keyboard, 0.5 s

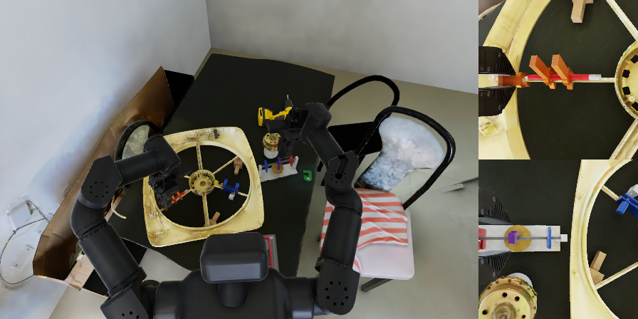R 178 1015 738, -17 98 -5, -25 1 97, 36. L -344 1070 515, -31 95 -7, 64 15 -75, 14. Camera 1185, -1 82 57, 100 2 0

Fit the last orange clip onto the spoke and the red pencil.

L> a5 r3 w5 k6 l5 x14
